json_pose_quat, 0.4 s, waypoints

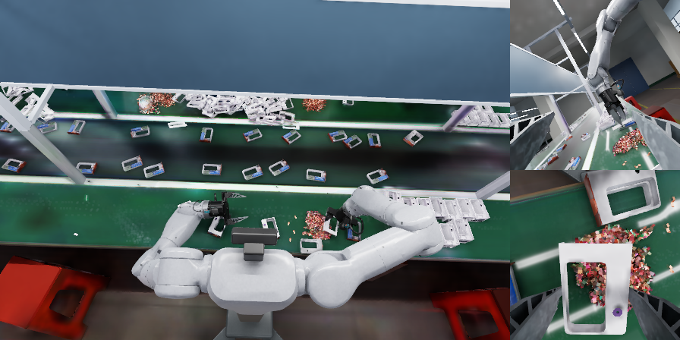R 314 -359 67, -2 28 -96, 31 91 26, 63. L 327 36 190, 0 -96 30, -87 -15 -47, 82. Camera -147 10 1258, 52 -1 -85, 3 -100 3
{"right": {"position": [0.314, -0.359, 0.067], "rotation": [0.033, -0.156, -0.978, -0.137], "gripper": 0.063}, "left": {"position": [0.327, 0.036, 0.190], "rotation": [0.403, 0.299, -0.513, 0.697], "gripper": 0.082}}

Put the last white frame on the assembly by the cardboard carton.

{"right": {"position": [0.311, -0.456, 0.069], "rotation": [0.004, -0.100, -0.995, -0.028], "gripper": 0.052}, "left": {"rotation": [0.403, 0.299, -0.512, 0.697], "gripper": 0.083}}
